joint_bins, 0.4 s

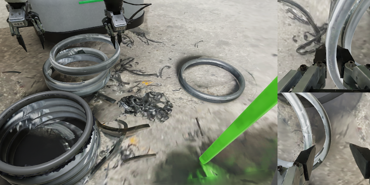R joints -54 21 -27 117 115 -27 56, 233 -293 160, 5 -1 -100, -10 -99 1, 55. L joints 12 -69 71 -95 -135 9 -71, 279 -3 123, 0 1 -100, -7 -100 -1, 14. Camera 946 -231 530, -65 32 -68, 43 90 2

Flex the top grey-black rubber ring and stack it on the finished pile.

140 123 117 131 133 131 128 141 118 177 126 123 129 154 155 0
